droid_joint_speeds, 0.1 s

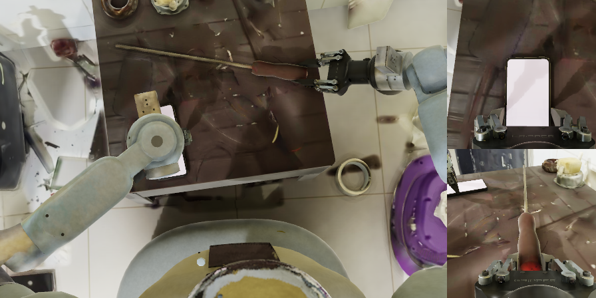R joints -40 56 1 57 10 12 -64, 474 -158 378, 19 81 -56, 97 -23 0, 33. L joints 43 -55 24 -105 -110 26 -81, 342 133 368, 16 3 -99, 17 -98 0, 69. Camera 121 20 1674, 15 -1 -99, -6 -100 0

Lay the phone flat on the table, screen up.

[0.03, 0.03, -0.01, -0.08, -0.02, 0.04, 0.00, 1.00, -0.28, 0.16, 0.34, -0.01, -0.18, -0.19, 0.08, 0.73]
